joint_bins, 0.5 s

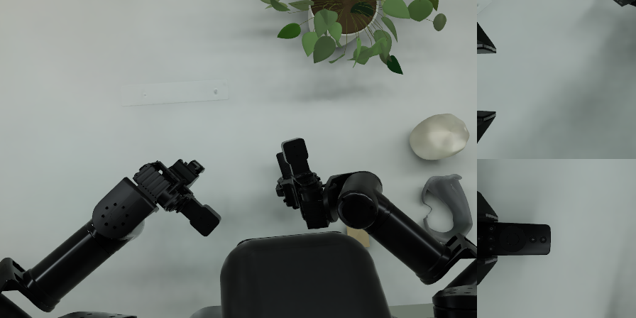R joints 2 -30 41 -113 -77 53 -62, 288 -90 67, 34 8 -94, 23 -97 0, 37. L joints 0 53 -43 -123 -55 5 -69, 301 159 125, 19 -18 -97, -65 71 -26, 61. Camera 167 51 1186, 16 -1 -99, -7 -100 0

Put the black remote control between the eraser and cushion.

166 91 101 102 132 112 149 0 128 128 128 128 128 128 128 146
